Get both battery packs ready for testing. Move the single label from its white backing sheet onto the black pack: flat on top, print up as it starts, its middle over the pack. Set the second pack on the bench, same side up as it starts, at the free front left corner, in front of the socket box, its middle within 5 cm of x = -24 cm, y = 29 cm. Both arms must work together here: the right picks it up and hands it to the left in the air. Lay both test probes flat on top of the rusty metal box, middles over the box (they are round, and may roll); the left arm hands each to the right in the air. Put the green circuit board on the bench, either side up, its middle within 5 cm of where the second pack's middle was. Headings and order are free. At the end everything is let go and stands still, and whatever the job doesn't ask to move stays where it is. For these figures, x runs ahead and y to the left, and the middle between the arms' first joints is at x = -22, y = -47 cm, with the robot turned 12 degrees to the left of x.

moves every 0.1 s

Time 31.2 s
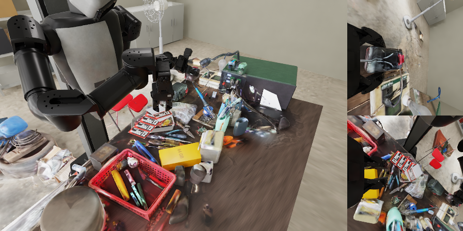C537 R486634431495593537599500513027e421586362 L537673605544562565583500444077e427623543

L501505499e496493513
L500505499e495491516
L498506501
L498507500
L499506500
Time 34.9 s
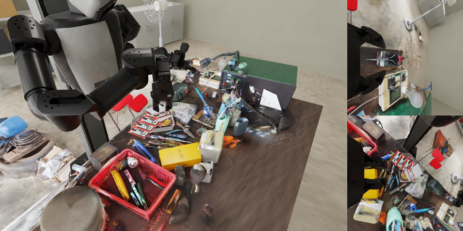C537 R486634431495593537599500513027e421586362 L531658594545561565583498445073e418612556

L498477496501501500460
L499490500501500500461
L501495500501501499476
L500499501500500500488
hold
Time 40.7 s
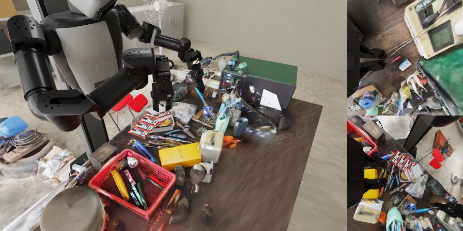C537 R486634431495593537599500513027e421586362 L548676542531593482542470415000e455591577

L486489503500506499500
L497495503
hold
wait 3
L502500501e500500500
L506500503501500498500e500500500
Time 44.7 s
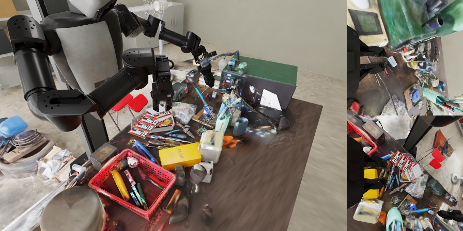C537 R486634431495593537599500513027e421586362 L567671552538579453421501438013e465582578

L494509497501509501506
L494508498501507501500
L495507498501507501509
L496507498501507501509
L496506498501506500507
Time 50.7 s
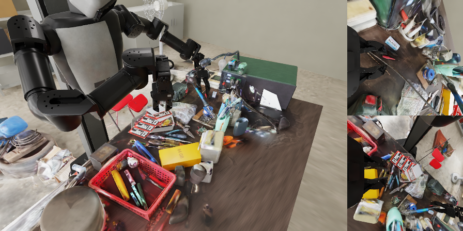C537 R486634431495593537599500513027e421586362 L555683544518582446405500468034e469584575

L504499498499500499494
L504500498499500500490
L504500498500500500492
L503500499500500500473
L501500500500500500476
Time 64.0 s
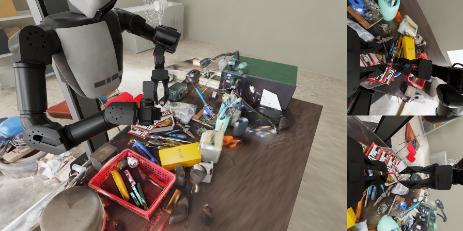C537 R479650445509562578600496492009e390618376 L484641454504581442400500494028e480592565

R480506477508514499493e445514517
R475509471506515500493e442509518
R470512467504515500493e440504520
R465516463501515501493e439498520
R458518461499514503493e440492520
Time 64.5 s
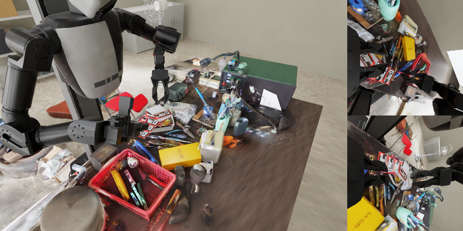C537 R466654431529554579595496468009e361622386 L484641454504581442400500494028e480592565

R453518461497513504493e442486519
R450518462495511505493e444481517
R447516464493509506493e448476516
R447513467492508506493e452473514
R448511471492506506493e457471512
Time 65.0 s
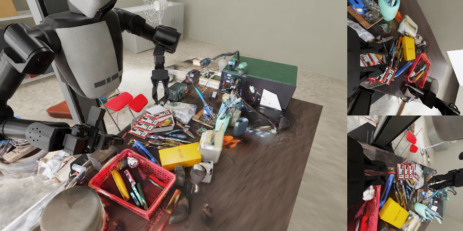C537 R439662412538565566587499451009e333611395 L484641454504581442400500494028e480592565

R451509474491504506493e463471510
R456505478492502506493e469472508
R462502482493501505493e475474505
R469502486494501504493e481478504
R477501489495500504493e486483503
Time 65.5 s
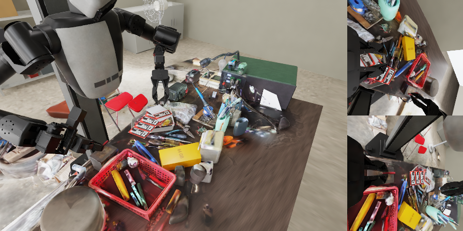C537 R420664403534575556586500448009e319599398 L484641454504581442400500494028e480592565

R486501493497500503493e493490501
R494500497e497496500
R498501499
hold
R500500498
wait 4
R500502499
R500504499
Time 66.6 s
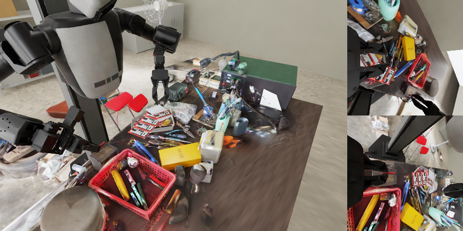C537 R417664402533577555586500448009e318597399 L484641454504581442400500494028e480592565

R500505499
R501504500
R501503500
R501503500
R501504500
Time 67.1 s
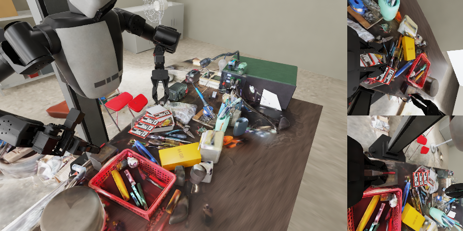C537 R417666402533577555585500448009e318597398 L484641454504581442400500494028e480592565

R501505500
R500505500
R500503500
R500500500
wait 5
R500500500500500500514
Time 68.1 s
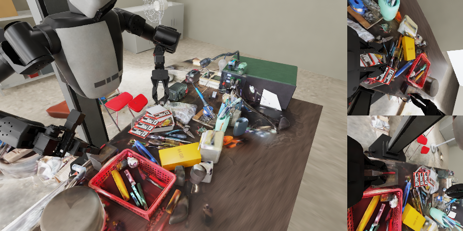C537 R417667402533577555586500448009e318598398 L484641454504581442400500494028e480592565

R500500500500500500510
R500500500500500500507
hold
hold
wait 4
R500494500
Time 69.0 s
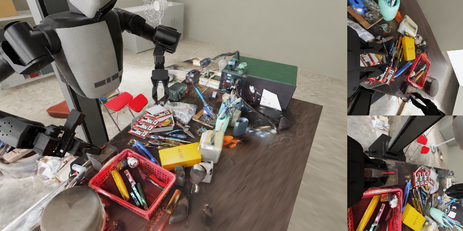C537 R417667402533577555586500448017e318597398 L484641454504581442400500494028e480592565

R500488500
R499482499
R498479497
R497474495500500500510
R497469494500500500510
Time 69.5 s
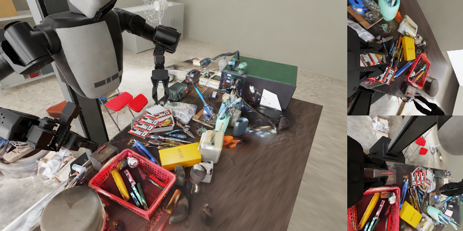C537 R416657400532577555586501449021e317596399 L484641454504581442400500494028e480592565

R498480496500500499507
R500494498
hold
hold
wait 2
L501500498499500500500e498502501
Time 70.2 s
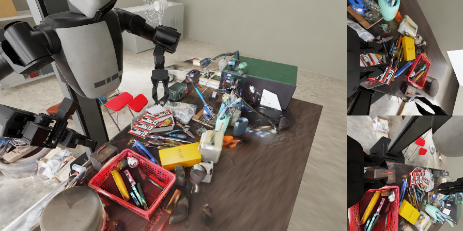C537 R416653400533577555586500448026e317595399 L484641454504581441400500494028e479592565

L502498493496499502500e493506501
L504495486493497504500e487512500
L508494483490494506500e482517500
L513492482488492508500e474521501
L518492485487491509500e468523501
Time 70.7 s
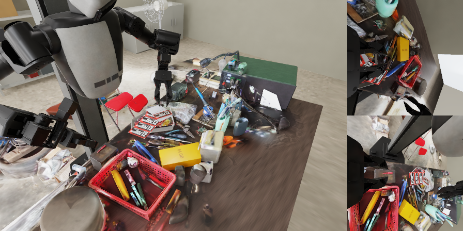C537 R416653400533577555586500448026e317595399 L488638446502571430401489487028e470599565

L526493491486489508500e461522501
L531497501486488507500e453520503
L533502514488487506500e447517503
L533508529491486506500e444512502
L531514542493486505500e442507502
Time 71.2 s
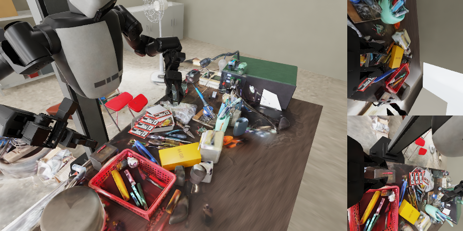C537 R416653400533577555586500448026e317595399 L504638452511555417408475471028e447607566

L527520554497486503500e441501501
L518526563501487503500e443496500
L509527568503489503500e446492498
L500527569505491503500e451489497
L494525564506492504500e458488497
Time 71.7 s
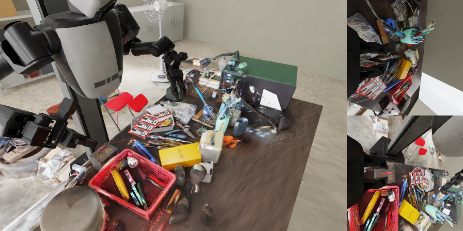C537 R416653400533577555586500448026e317595399 L510649483523558422415473455028e421604566

L490521555506494504500e466488497
L490516543505496503500e474490497
L493509526503497502500e484493498
L497504511e492497499
L499501503
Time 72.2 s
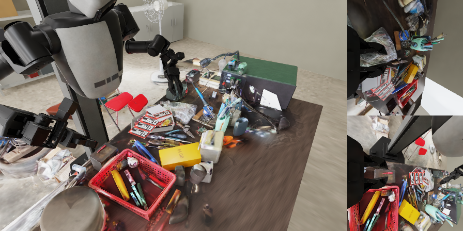C537 R416653400533577555586500448026e317595399 L506655497525563427418473449028e412601565

hold
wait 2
L503501502e500501499
L511503507501499498500e504503499
L522506513501499496500e509507498
L531508519501498495500e514510498
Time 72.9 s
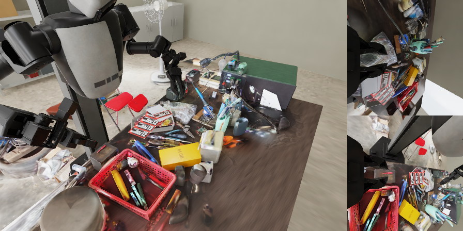C537 R416653400533577555586500448026e317595399 L512657502528563428418476448028e414603564

L540509524502498494500e520513497
L546510529503498493500e524515496
L550511533503498492500e528516495
L551513536503498493500e531516494
L550514538504498493500e534515493
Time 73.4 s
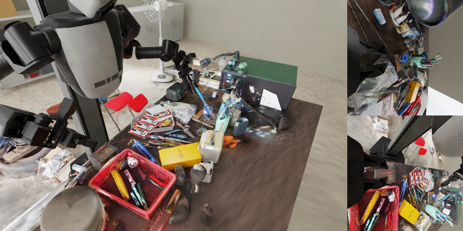C537 R416653400533577555586500448026e317595399 L535663518538563432417490444028e427610562

L548513538505499494500e536514492
L544514538505500496500e538512492
L541513536504500496500e539509492
L535514533504501497500e537507491
L529515530504502499500e536504491
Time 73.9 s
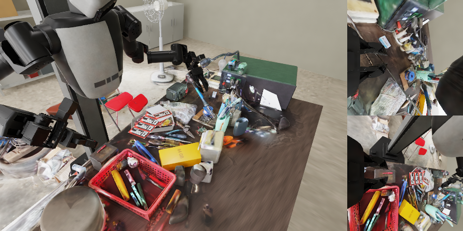C537 R416653400533577555586500448026e317595399 L554671536541567438416501446028e444615558

L524514525504502500500e535502492
L519513521503502501500e531500492
L514511516502502502500e528499493
L510509513501502502500e524498494
L507507509501502502500e519498496
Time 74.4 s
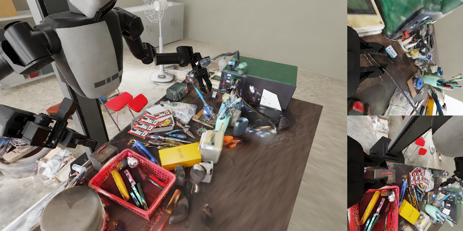C537 R416653400533577555586500448026e317595399 L561678545535571440413501450028e458615554

L505505506e514498497
L504502502e508498498
L502500501e504499499
L502499501
L502498500
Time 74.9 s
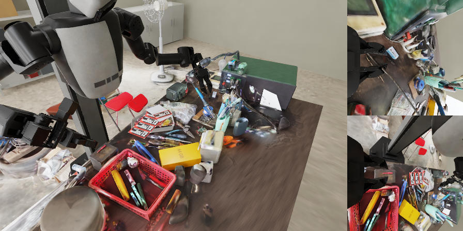C537 R416653400533577555586500448026e317595399 L562679546535572440413500450028e461615553

L502498500
L501498500
hold
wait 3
L501502499
L502503498500501501500
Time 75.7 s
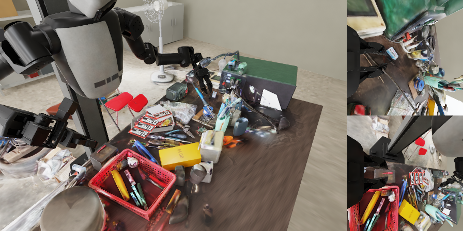C537 R416653400533577555586500448026e317595399 L562679546535572440413500450028e461615553

L503504497
L503503497
L501504498
L501504499
L501505499
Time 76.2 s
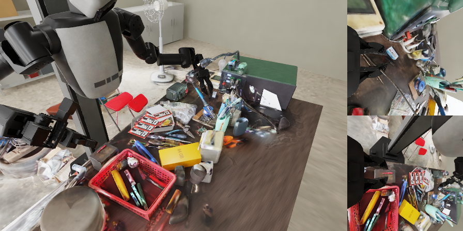C537 R416653400533577555586500448026e317595399 L563681546534572439413499451028e463614553

L501504498
L501504499
L501505499
L500505499
L500504499
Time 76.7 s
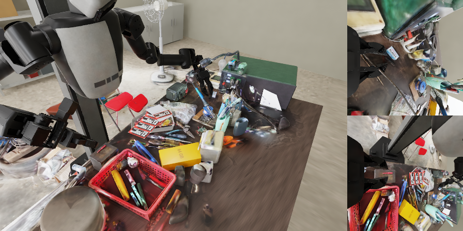C537 R416653400533577555586500448026e317595399 L563683545534572439413500451028e464614553

L500500500
hold
hold
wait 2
L500500500
L499500497
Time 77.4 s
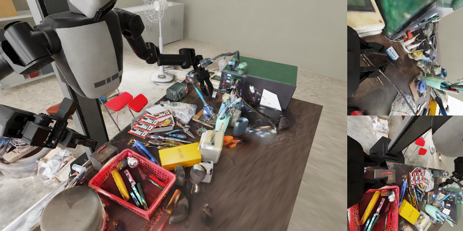C537 R416653400533577555586500448026e317595399 L563682545534572439413500451028e464614553

L497500494
L497500495
L496501497
L495500499
L494501498
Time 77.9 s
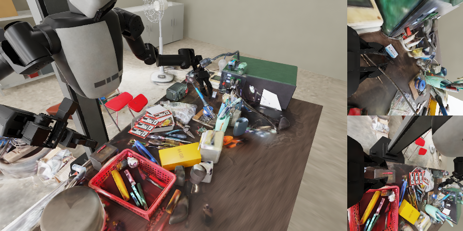C537 R416653400533577555586500448026e317595399 L561682544534572439413500451028e461615552

L496501499
L496500499
L496500500
L495501500
L495501499
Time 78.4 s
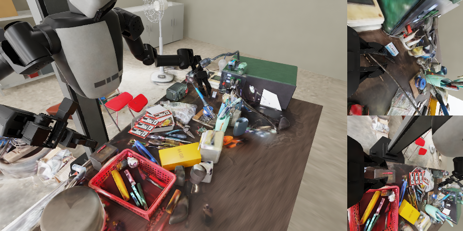C537 R416653400533577555586500448026e317595399 L559682543534572439413500451028e459616552

L496500499
L496500499
L496500500
L495501499
L496500499
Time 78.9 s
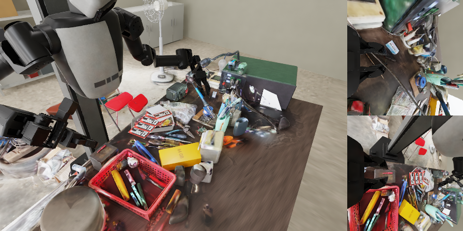C537 R416653400533577555586500448026e317595399 L557682543534572439413500451028e457617552

L496500499
L496500500
L497501500
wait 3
L503500498
L507500495500499499500
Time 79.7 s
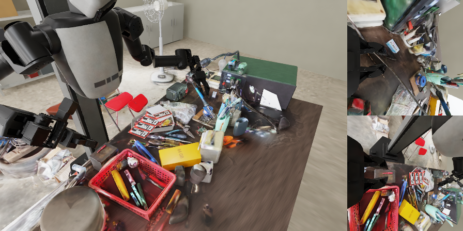C537 R416653400533577555586500448026e317595399 L557682542534572440413500451028e455617552

L508500493
L506500492
L505500494500500500493
L504500495500500500493
L502500497500501500474
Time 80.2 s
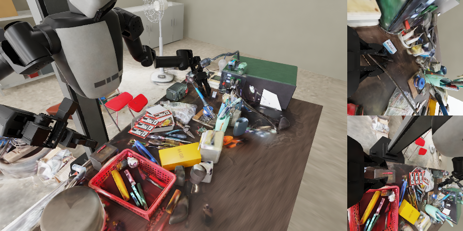C537 R416653400533577555586500448026e317595399 L559683540535572440413500450019e457618550

L502500499500501500477
L501500500500500500486
L501500499500500500493
L500500499500500500493
L500500500500500500493
L500496500
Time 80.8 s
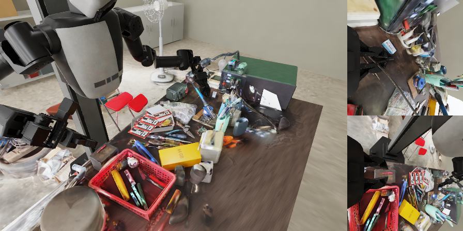C537 R416653400533577555586500448026e317595399 L559682540534572440413500451009e457618550

L500491500
L495484496
L489480492
L482472488
L478466486
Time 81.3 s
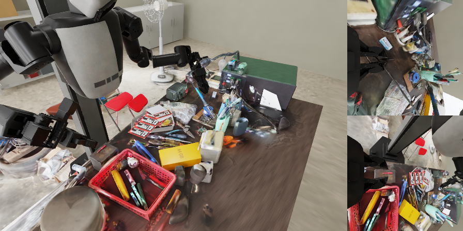C537 R416653400533577555586500448026e317595399 L554672536534572439413499451009e450619550

L479465486
L481469487
L489482493
L496494498
hold
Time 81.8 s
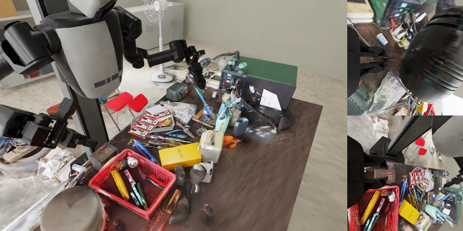C537 R416653400533577555586500448026e317595399 L548663532534572440413500451009e442620550

hold
hold
L497499497e496499501
L490496486500503499493e488497505
L479494470499506499493e479493511
L466494456498508500493e471489515
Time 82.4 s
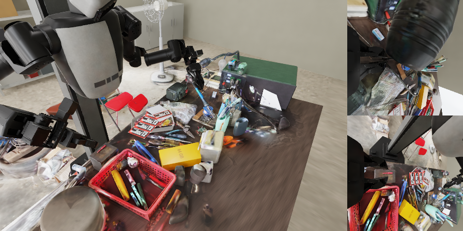C537 R416653400533577555586500448026e317595399 L543660524533570437411501455009e437618553

L453494447498510502493e467486517
L444495443497511504493e467483517
L442495445496511505493e470482516
L448496456496509505493e476484512
L465497472497505504493e484489508
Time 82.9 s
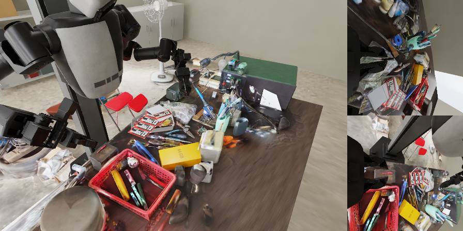C537 R416653400533577555586500448026e317595399 L518657499518568428405492469009e424611560

L484499489e493495503
L496500497
hold
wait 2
L497502496500501500493e500501499
L490508485502503501493e500504496
